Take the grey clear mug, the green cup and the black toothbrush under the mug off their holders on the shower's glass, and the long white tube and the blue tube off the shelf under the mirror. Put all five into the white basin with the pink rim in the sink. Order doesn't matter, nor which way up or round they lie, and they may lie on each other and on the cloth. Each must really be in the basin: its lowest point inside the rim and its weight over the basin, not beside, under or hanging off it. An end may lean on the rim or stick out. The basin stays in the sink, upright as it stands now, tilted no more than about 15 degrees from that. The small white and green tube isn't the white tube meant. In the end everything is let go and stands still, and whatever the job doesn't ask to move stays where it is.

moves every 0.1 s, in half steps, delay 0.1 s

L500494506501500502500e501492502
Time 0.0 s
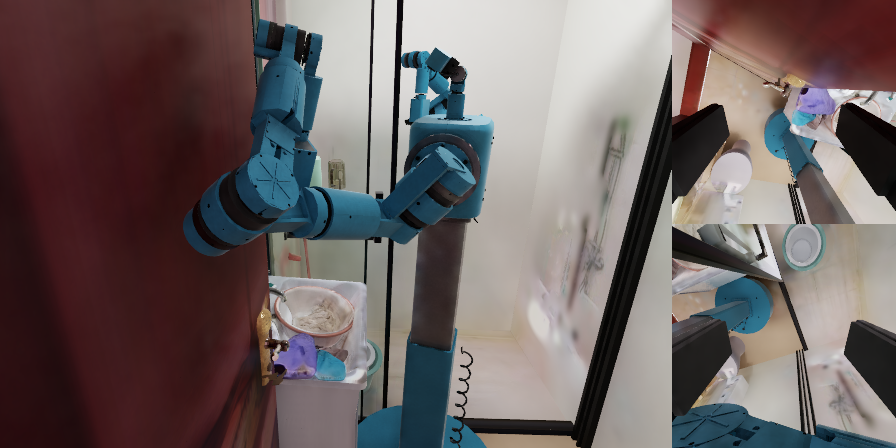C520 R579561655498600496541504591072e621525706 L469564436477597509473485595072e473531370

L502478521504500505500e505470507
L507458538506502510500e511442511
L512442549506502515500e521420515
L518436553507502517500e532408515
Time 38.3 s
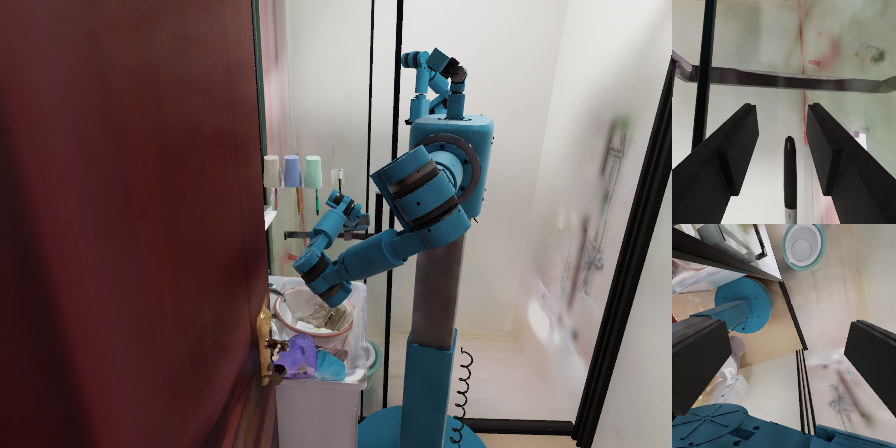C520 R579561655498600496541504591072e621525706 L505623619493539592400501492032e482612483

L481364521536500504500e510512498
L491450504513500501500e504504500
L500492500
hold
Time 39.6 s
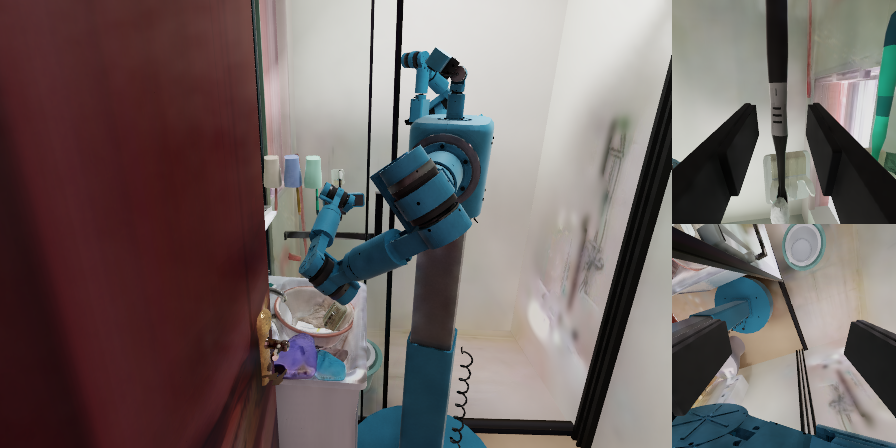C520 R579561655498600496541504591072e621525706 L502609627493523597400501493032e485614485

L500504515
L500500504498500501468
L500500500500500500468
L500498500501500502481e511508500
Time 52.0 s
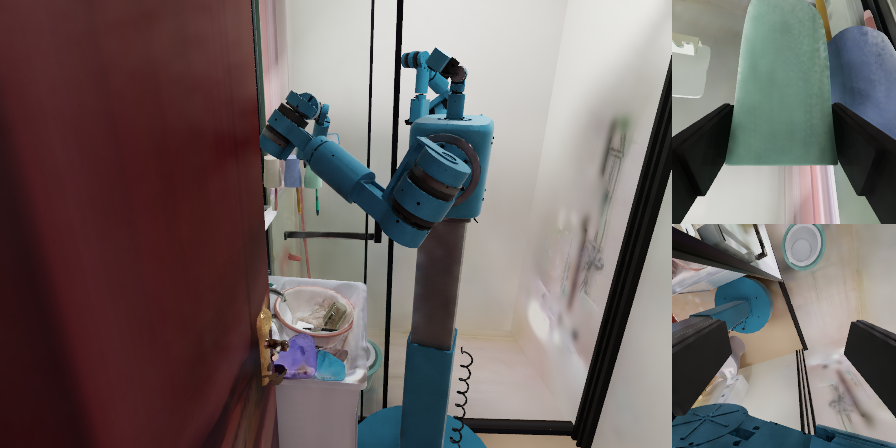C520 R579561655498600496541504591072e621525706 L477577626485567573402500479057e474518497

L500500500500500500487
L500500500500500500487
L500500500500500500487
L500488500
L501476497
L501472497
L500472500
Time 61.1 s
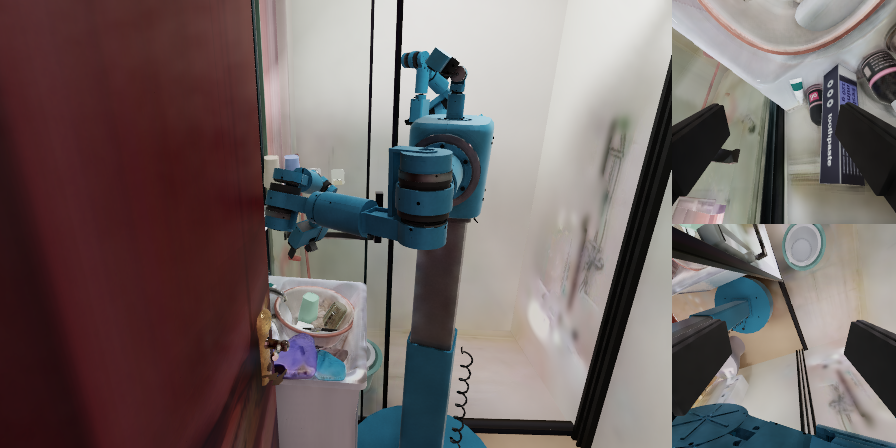C520 R579561655498600496541504591072e621525706 L463650592462584539429501429072e466561497

L499494503
hold
hold
hold
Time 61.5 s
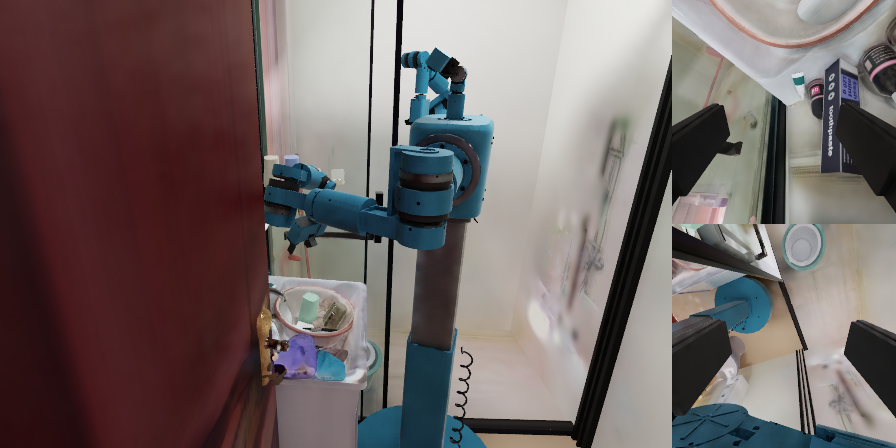C520 R579561655498600496541504591072e621525706 L463648592463584539429502429072e466559497

hold
hold
hold
hold
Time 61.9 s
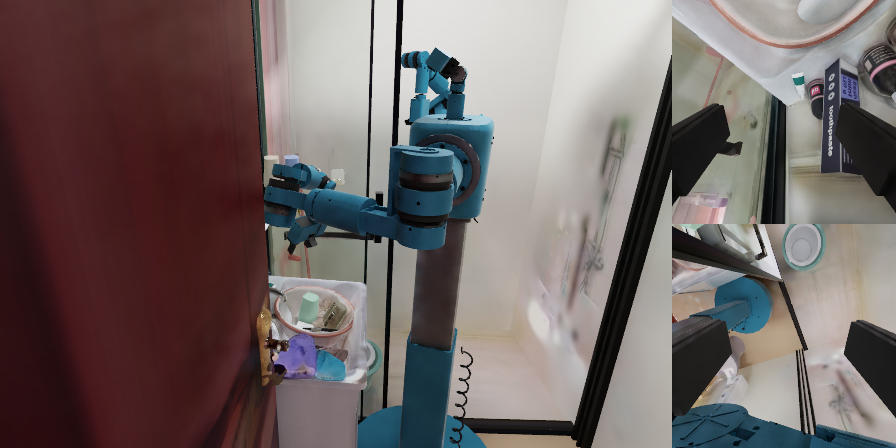C520 R579561655498600496541504591072e621525706 L463648592463584539429502429072e466559497

hold
hold
hold
hold
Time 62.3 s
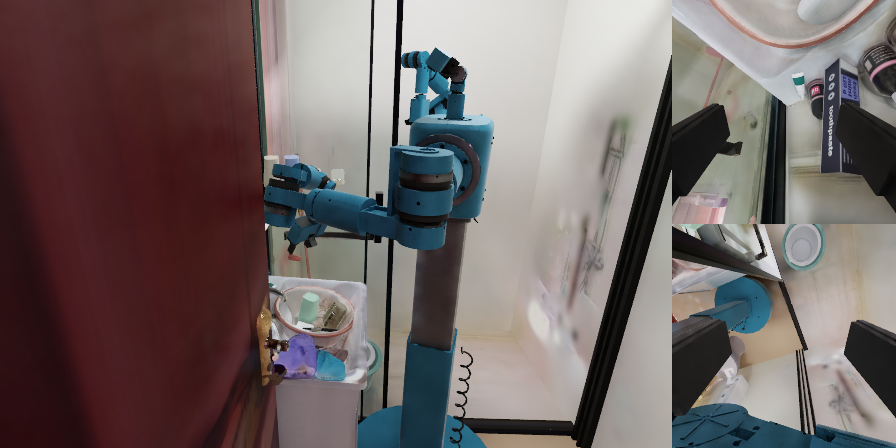C520 R579561655498600496541504591072e621525706 L463648592463584539429502429072e466559497

hold
hold
hold
hold
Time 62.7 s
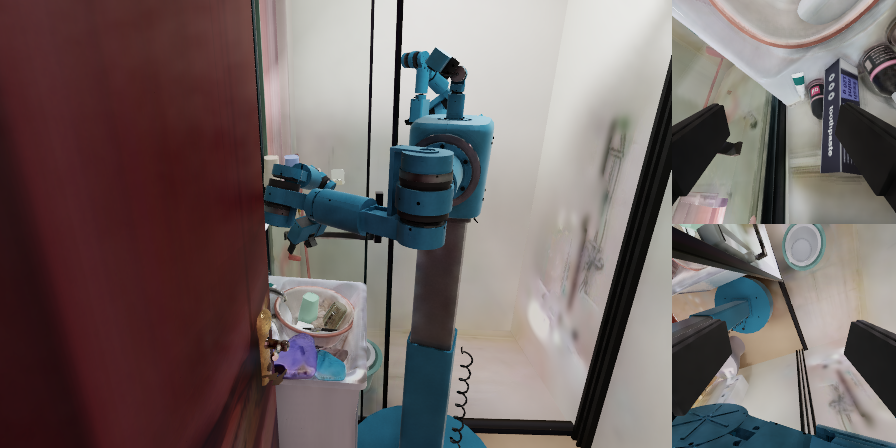C520 R579561655498600496541504591072e621525706 L463648592463584539429502429072e466559497

done
